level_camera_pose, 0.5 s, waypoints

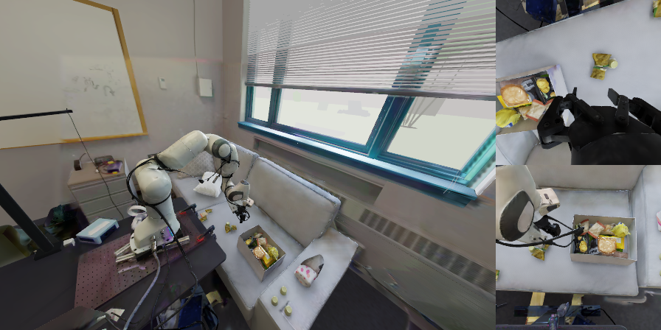R -10 918 852, -8 99 -6, -40 2 92, 72. Camera 1075, 3 45 89, 100 -6 0
R497730463492599494460502592072

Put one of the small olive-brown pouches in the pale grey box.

R485757472495600494475504597072
